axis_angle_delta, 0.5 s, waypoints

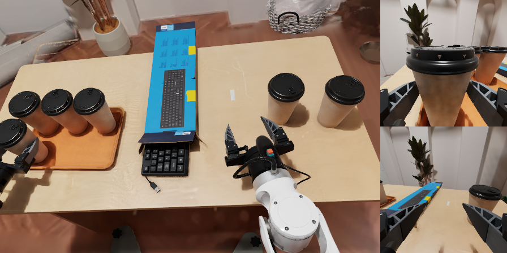R 483 -248 140, 94 27 -19, 28 -96 0, 82. L 470 381 87, 98 -13 -14, -13 -99 0, 75. Camera 138 -210 703, 51 15 -84, 7 -99 -13

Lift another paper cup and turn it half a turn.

right position: 0.9 -6.1 -4.5; rotation: 0.01 -0.12 -0.99 12.1; gripper: 8.3
left position: 0.2 -0.2 -0.5; rotation: 0.04 -0.75 -0.66 0.4; gripper: 8.3
